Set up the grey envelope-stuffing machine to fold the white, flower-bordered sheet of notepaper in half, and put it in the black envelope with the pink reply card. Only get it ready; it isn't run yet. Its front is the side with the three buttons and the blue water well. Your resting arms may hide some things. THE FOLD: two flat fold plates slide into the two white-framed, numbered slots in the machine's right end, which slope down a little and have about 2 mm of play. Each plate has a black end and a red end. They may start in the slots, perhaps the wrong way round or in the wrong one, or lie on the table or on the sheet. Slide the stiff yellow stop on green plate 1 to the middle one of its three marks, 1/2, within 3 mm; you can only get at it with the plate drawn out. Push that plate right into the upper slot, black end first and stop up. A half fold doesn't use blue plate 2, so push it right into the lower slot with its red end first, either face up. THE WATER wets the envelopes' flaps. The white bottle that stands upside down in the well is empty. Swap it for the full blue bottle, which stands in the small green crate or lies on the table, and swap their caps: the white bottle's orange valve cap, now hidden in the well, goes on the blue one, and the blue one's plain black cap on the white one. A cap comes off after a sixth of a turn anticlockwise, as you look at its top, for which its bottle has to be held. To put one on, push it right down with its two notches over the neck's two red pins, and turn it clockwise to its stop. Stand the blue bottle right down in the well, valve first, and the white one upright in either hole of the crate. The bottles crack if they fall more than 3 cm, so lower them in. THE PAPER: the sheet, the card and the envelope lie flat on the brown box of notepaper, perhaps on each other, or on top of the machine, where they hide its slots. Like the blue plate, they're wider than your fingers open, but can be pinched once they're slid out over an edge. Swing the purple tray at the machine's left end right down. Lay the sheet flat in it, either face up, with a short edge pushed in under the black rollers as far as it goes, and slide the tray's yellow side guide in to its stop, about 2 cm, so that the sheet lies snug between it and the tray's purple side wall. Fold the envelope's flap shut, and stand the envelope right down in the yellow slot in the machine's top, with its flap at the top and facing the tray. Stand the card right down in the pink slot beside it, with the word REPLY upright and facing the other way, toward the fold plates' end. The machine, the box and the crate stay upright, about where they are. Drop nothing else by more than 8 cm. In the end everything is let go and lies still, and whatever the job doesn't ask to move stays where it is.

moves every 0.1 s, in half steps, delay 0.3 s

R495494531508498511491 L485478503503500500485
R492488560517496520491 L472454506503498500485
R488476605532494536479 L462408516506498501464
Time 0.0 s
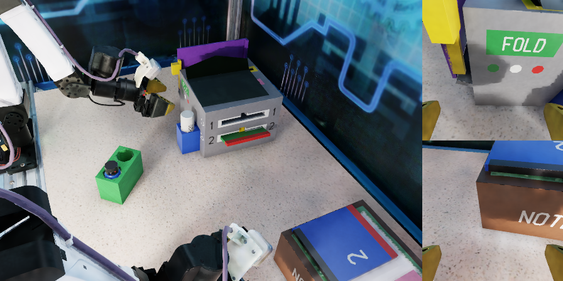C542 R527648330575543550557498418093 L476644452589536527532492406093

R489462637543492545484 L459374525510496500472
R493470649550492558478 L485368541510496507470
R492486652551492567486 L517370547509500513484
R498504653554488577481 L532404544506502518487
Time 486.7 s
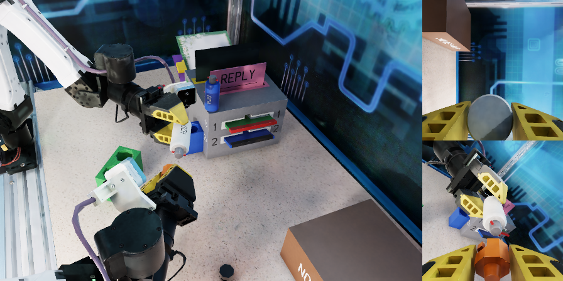C542 R486607349510500599571430493026 L492607374575500434500400501033

hold
R518518507493508520490
R535538514484516542490
R555568521470530571490
R574586527459542592490
R574606520448552602490
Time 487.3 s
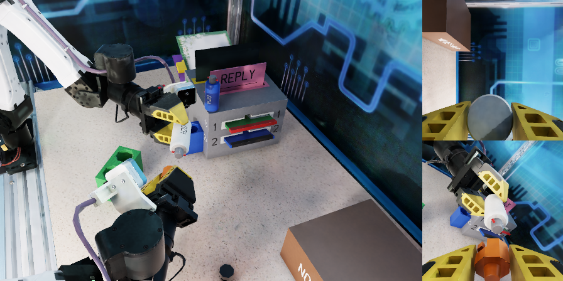C542 R486609349511504599576435494026 L492607374575500434500400501033

R568626508439560607490
R545642484430564604490
R528648467422566600490
R506640444415568590490
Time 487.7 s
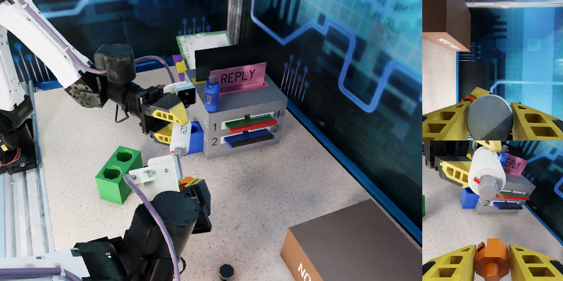C542 R496623353522533592595473487026 L492607374575500434500400501033

R491630427407568583490
R472610404398566570490
R460594385390564563490
R455568381395554550490
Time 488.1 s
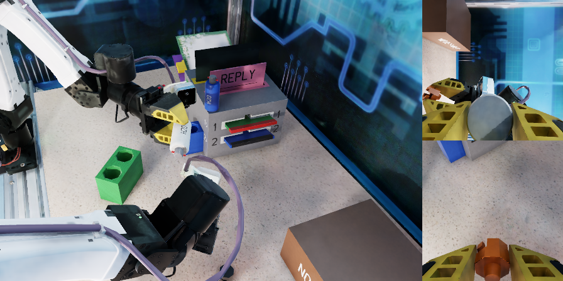C542 R498643348519574564592510462026 L492607374575500434500400501033

R455548381402546539490
R467542410429530525490
R479540441452516513490
R490544465472508506490
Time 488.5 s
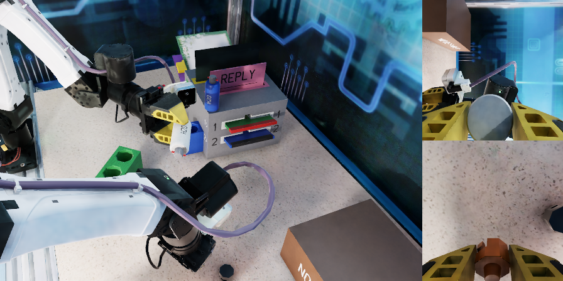C542 R493655336505598520575509434026 L492607374575500434500400501033

R496548481481502501490
R497540485486500501490
R500530490487500499490
R504518495490500497490
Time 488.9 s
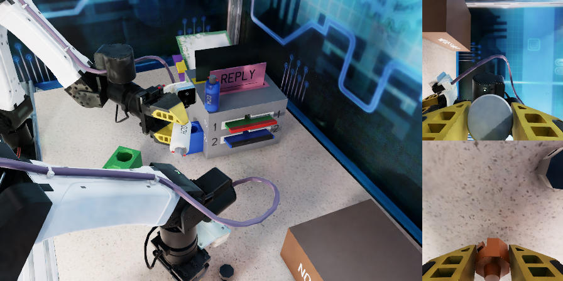C542 R490659330500600505569504428026 L492607374575500434500400501033

R504514495492498499490
R501514494492498499490
R500514493490498500490
R499512496492498499490
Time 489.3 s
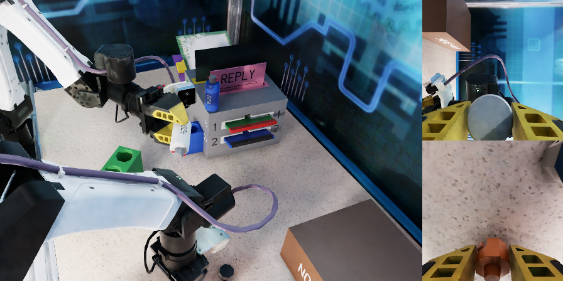C542 R490661329500600505569503427026 L492607374575500434500400501033

R499508496494498499490
R502502499
R502502499
hold
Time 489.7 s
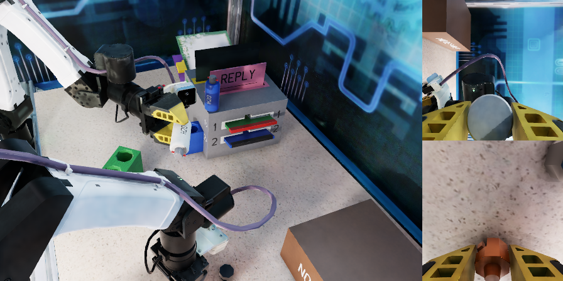C542 R490663329500600501570501428026 L492607374575500434500400501033

hold
hold
R499500498500500500517
R499500498500500500517
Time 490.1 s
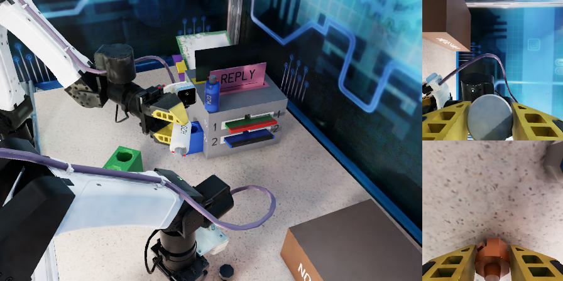C542 R490663329501600500570500428026 L492607374575500434500400501033

R499500498500500500515
hold
hold
hold
hold
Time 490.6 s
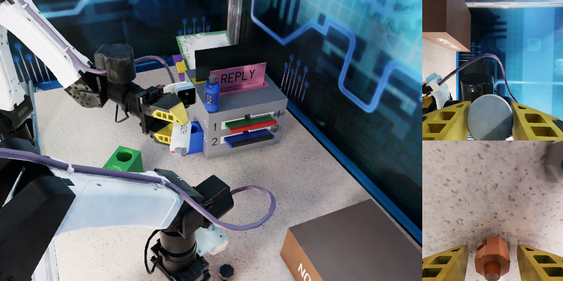C542 R490663328500600500570500428042 L492607374575500434500400501033

hold
R500480500
R500462500
R500442500
R501424502
R521430509503520498500
R534444510503538498500
R554462510501570502500
R570474511500592503500
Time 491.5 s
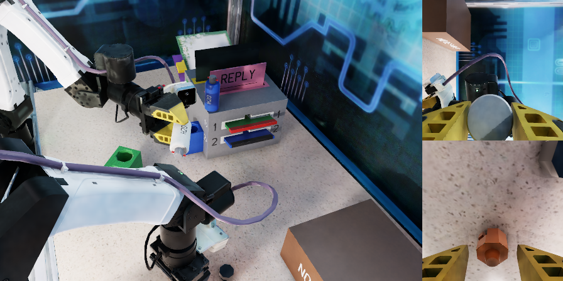C542 R491658329500600500569500427042 L492607374575500434500400501033

R581486510499608506500
R582492507499616506500
R570490504499604506500
R560490501501592504500
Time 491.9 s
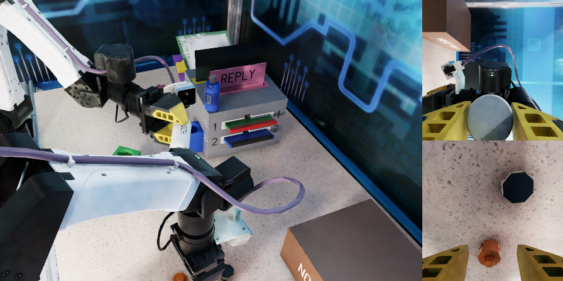C542 R501654332502600502538501408042 L492607374575500434500400501033

R532490496499562506500
R514490495498538504500
R501490494496520505500
R499490496498512504500
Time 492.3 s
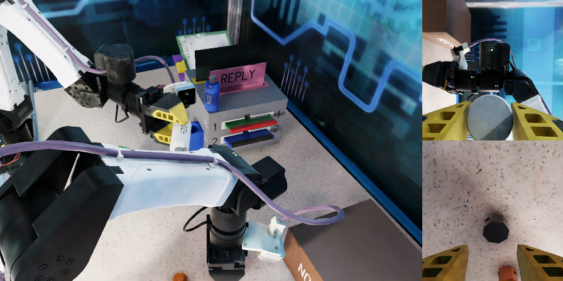C542 R512655334503600502494502400042 L492607374575500434500400501033

R502490496498506504500
R502492496498504504500
R502494496
R499498496
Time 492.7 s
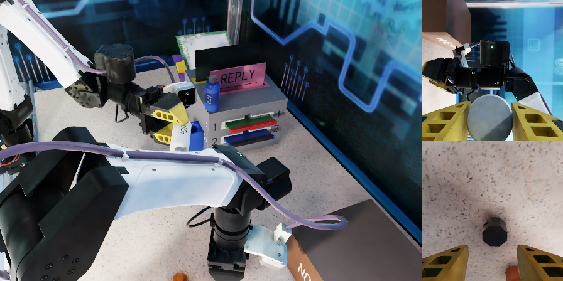C542 R512654333502600501486501401042 L492607374575500434500400501033

R499500496
hold
hold
hold
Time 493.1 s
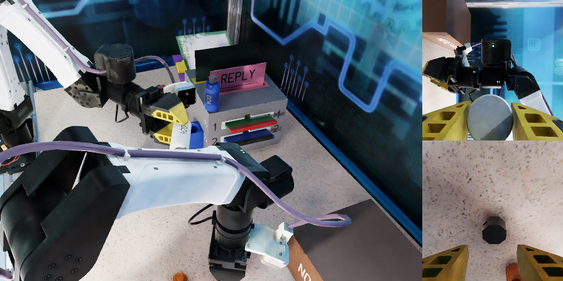C542 R512654333500600500485500401042 L492607374575500434500400501033

hold
R500518500
R500536500
R499552498
R499566498
R497552500
